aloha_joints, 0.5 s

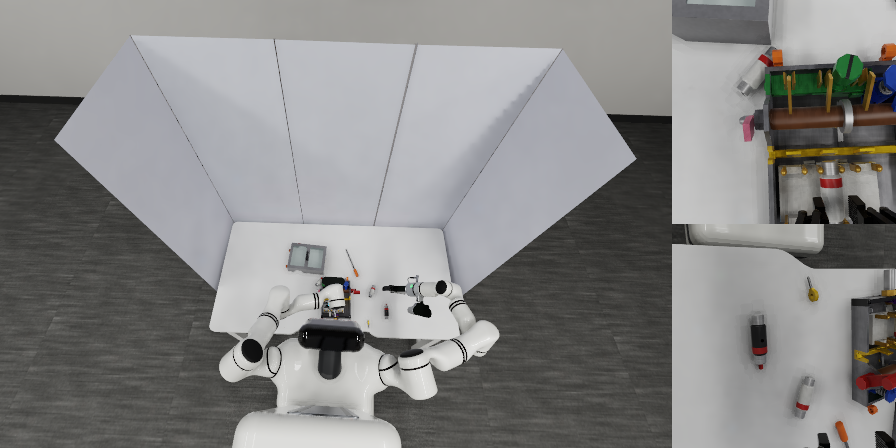R joints 23 66 -127 -75 110 50 178, 359 -244 165, 23 51 -83, -2 86 52, 43. L joints -68 -125 141 61 -41 -77 -80, 296 4 65, 17 4 -98, 5 -100 -3, 26. Camera -82 -11 1504, 50 2 -87, 6 -100 1
[-1.190, -2.173, 2.456, 1.063, -0.715, -1.349, -1.400, 0.42, 0.397, 1.159, -2.212, -1.308, 1.927, 0.879, 3.114, 0.70]

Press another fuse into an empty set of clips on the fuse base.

[-1.170, -1.915, 2.436, 1.348, -0.918, -1.389, -1.335, 0.41, 0.942, 1.422, -2.648, -1.182, 1.345, 0.878, 4.187, 0.55]
